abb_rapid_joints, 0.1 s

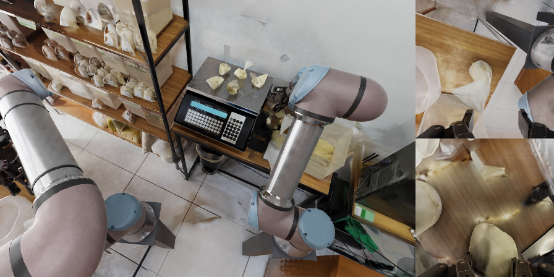R joints 74 -47 99 -143 -82 -55, 661 -321 18, 7 12 -99, -64 77 5, 45. L joints 134 -108 113 -64 -79 -137, 22 583 373, -50 -21 -84, 4 -97 22, 60. Camera -121 35 1058, 48 2 -88, 8 -100 2
T_ROB_R: MoveAbsJ [73.8,-47.4,98.9,-143.1,-82.3,-55.3], vmax, fine, tool0;
T_ROB_R: g_MoveTo 45.0;
T_ROB_L: MoveAbsJ [134.2,-108.5,112.8,-63.7,-79.1,-137.0], vmax, fine, tool0;
T_ROB_L: g_MoveTo 59.6;

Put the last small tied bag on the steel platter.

T_ROB_R: MoveAbsJ [73.8,-47.3,98.9,-143.1,-82.3,-55.3], vmax, fine, tool0;
T_ROB_R: g_MoveTo 5.2;
T_ROB_L: g_MoveTo 60.1;
